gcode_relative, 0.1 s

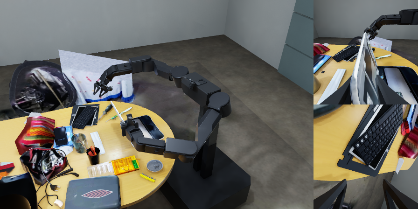R 596 -600 91, 67 16 -73, 71 16 68, 59. L 628 -57 201, -6 -99 -9, -100 6 -2, 35. Base. Camera 1182 1219 1272, -43 -70 -56, -85 52 0

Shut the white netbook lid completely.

T1 G91 G1 X0.0 Y0.0 Z0.0 A0.0 B0.0 C0.0 S60.1
T2 G91 G1 X-13.8 Y1.6 Z3.5 A1.1 B-3.7 C0.1 S35.6
